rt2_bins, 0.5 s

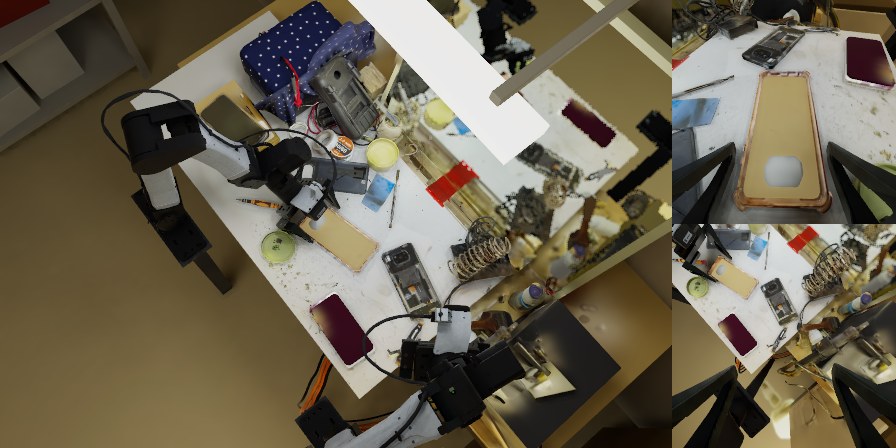R 241 -273 250, 30 37 -88, 76 -65 -2, 97. L 265 95 23, 22 -78 -59, -96 -26 -1, 98. Camera 22 -255 1338, 19 24 -95, 79 -62 0

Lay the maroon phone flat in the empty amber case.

0 107 160 88 119 134 167 0 125 142 153 136 137 145 0
